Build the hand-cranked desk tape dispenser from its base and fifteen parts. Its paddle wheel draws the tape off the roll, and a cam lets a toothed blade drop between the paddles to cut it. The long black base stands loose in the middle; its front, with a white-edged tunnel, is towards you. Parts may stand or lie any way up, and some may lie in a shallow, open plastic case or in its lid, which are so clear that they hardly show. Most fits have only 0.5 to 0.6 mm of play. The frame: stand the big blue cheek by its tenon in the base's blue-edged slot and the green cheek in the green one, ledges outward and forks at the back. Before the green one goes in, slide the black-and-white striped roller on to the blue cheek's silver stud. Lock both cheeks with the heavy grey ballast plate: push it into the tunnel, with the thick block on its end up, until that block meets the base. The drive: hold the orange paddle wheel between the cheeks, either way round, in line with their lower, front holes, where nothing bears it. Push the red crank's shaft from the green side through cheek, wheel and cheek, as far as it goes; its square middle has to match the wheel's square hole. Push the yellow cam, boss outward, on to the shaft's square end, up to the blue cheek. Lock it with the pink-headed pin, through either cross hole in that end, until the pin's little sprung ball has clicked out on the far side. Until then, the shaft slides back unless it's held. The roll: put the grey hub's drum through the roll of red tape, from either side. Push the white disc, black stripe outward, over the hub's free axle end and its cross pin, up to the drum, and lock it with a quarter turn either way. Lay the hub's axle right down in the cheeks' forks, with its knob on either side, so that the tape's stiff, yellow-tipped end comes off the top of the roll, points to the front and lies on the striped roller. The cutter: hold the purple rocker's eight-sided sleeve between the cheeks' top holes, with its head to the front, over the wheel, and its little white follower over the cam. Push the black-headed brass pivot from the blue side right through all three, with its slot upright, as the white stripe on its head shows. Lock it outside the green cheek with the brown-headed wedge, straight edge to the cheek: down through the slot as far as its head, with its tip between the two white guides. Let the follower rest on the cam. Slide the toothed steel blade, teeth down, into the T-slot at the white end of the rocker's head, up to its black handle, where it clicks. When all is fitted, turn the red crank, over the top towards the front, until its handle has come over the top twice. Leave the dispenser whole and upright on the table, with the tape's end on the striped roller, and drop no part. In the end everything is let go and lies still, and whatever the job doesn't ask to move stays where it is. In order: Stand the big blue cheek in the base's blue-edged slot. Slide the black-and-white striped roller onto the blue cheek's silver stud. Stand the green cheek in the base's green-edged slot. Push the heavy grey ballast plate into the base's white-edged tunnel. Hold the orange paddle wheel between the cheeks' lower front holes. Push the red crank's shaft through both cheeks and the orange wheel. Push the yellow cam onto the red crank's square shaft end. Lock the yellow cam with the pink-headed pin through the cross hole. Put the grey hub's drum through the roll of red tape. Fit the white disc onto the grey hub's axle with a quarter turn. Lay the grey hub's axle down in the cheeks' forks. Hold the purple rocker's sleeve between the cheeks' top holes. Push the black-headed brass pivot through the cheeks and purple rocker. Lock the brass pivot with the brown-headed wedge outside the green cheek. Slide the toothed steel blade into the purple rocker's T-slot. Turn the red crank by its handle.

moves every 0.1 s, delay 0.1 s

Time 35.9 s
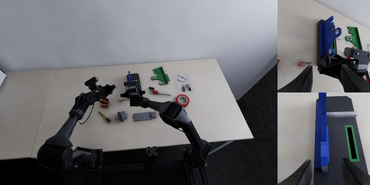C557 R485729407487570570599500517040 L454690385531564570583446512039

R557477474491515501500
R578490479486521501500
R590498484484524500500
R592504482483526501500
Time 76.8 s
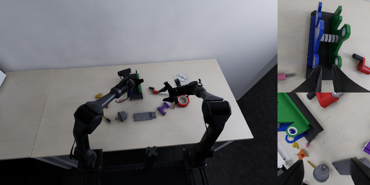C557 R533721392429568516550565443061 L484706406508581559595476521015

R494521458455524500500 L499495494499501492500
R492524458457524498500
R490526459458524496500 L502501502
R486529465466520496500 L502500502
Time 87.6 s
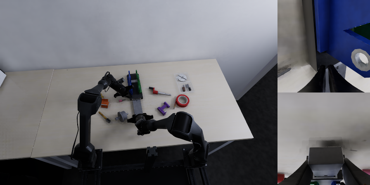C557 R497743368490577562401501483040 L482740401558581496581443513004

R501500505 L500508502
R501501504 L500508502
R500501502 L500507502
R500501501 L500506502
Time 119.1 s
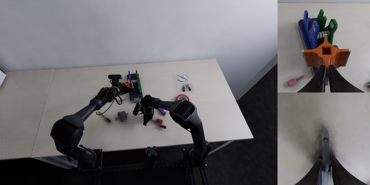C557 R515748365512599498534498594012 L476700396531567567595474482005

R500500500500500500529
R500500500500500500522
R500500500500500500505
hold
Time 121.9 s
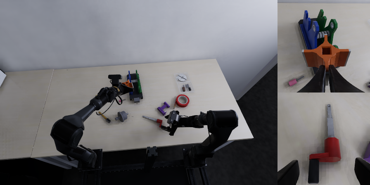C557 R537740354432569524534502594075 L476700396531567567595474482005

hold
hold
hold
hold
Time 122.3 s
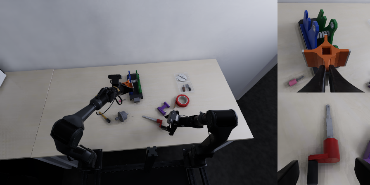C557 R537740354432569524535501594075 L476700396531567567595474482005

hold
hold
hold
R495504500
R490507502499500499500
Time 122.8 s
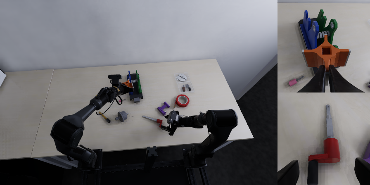C557 R537740354432569524535502594075 L476700396531567567595474482005

R491506502
R493506504
R495507507
R495508508
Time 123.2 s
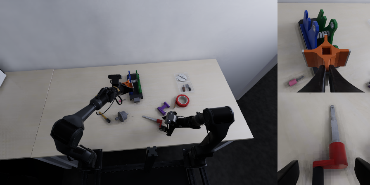C557 R534743353431569522534504594075 L476700396531567567595474482005

R495507509
R496506509
R496505508
R495505507
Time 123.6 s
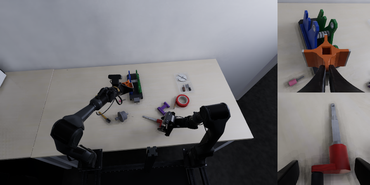C557 R532745354432570522535504594075 L476700396531567567595474482005

R496503507
R498500506
R499499506
R500498505
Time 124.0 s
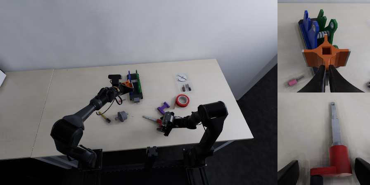C557 R531746354433570522535504594075 L476700396531567567595474482005

R500498505
R500498505
R500499505
R500499503
hold
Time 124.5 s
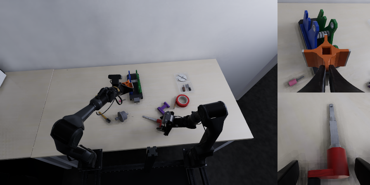C557 R531746355432570523535502594075 L476700396531567567595474482005

hold
hold
hold
R501500500501500500460
R501500500501500500460
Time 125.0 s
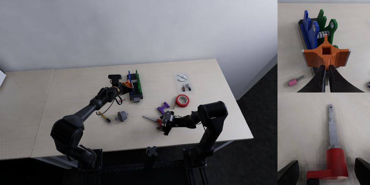C557 R531746356432570523535502594062 L476700396531567567595474482005

R500500500501500500460
R500501499500500500460
R500501499500500500460
R500500499500500500460
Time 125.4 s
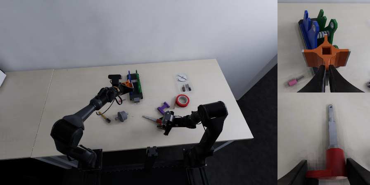C557 R531746356432570524534501594051 L476700396531567567595474482005

hold
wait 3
L510502501498495489496
L520504501495489479496
R500494500 L529505503491482467496
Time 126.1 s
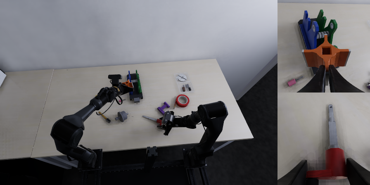C557 R531746356433570524535501594051 L478699396533565568593467486005

R500487500 L533507502488478460496
R499477505503500500490 L530508504486471454496
R498470510506499501490 L526509507484465450496
R495457526516498502490 L516510508485466456496
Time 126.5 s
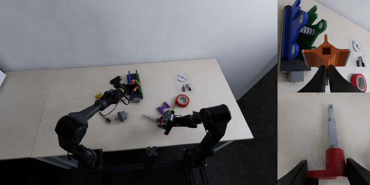C557 R531742356433569525535500594051 L487701397541558570573433512005

R492446540524497504490 L507512507488469464496
R492437552530495504490 L498517507489470468496
R493434557533493503490 L494521508489468468496
R497437563535490501490 L494525509490473472496
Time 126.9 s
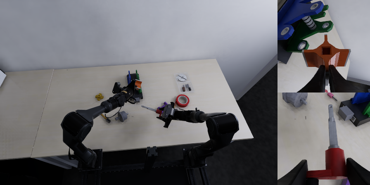C557 R528724370428558539531476592051 L491706400536550579525413543005

R500441567536488499490 L494526509493479478496
R509459572535485496490 L495527508496488487496
R516478575533483493490 L497526508499494494496
R524504571530482491490 L499518505
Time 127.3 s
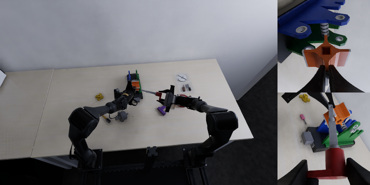C557 R529710394423542547517442580051 L490714403531549582499414551005

R528521566527482491490 L499509502
R526536557526484492490 L498503500
R521545550526485493490 L498502499
R504541535522489495490 L498502499
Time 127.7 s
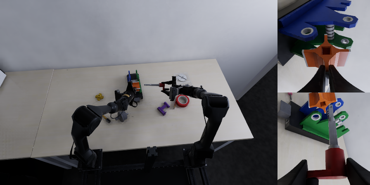C557 R537722414418537543498422562051 L490716404531548582498414551005

R490534524519492497490 L498502499
R480517512512496499490 L498502499
R473503506507498501490 L498502500
R479494503504499502490
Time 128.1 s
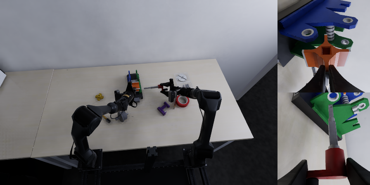C557 R533733418416534542490414550051 L489717404530548582498414551005

R489494503
R497496503
R500497504
R500497503
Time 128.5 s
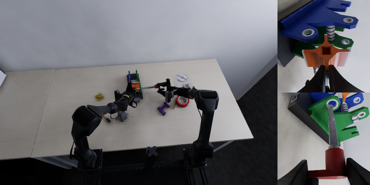C557 R530732418415532542491413548051 L489717404530548582499414551005

R500497503
R501497503
R500498502
R500498502
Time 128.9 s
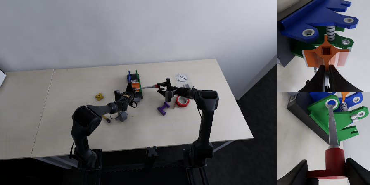C557 R530732418415532543491413548051 L489717403530548582498414551005

R500498502
R500498501
hold
hold
hold
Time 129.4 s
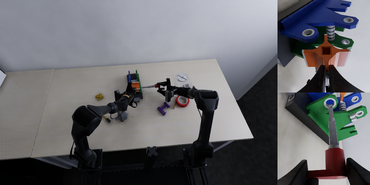C557 R530732419415532543491413548051 L489717404530548582498414551005

L500502500
L499504501
L499506501
L498507502
L500505502
L501502501
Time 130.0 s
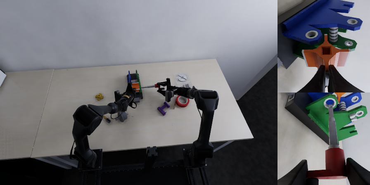C557 R530732419415532543492413548051 L489719404530548582499414551005

L502500501
L503499501
L504498501
L505498501
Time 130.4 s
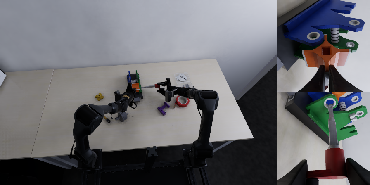C557 R530732419415532543492413548051 L489720404530548582499414551005

L505498501
L506498501
L505498501
L504499502
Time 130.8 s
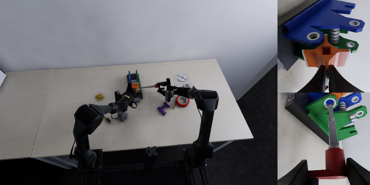C557 R530732419415532543492413548051 L489720404530548582499414551005

L503500502
L503501502
L502501502
L502502502
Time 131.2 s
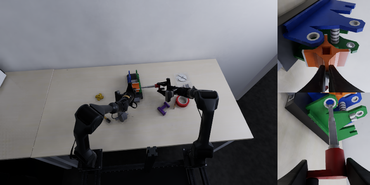C557 R530732419415532543492413548051 L489720405529548583499414551005

L501501502500501497496
L501501502501502495496
L499501502501502494496
L499502501501502494496
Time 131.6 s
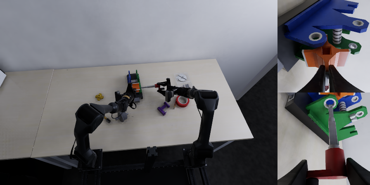C557 R530732419415532543492413548051 L489721405532547582496414551005

L498502501501503495496
L498503501501503495496
L499501501501502496496
hold
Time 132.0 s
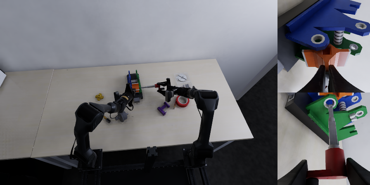C557 R530732419415532543492413548051 L488723405537545582493414550005

hold
hold
hold
L500503502
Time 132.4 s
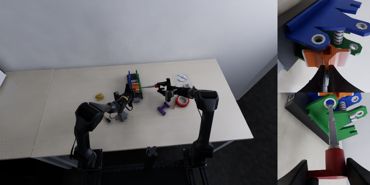C557 R530732419415532543492413548051 L489722405537544582492414550005

L500506503
L500507504
L500507504
L500504504
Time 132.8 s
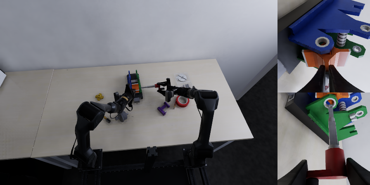C557 R530732419415532543492413548051 L488725406537544582492414550005

L500503504
L501502505
L501501504
L501499503
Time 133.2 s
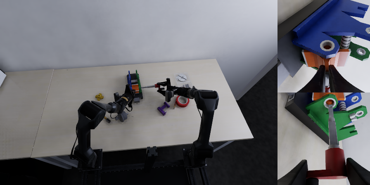C557 R530732419415532543492413548051 L488727406537545581493414551005

L501497503
L501496503
L501496503
L501497503
L501497502
L501498501
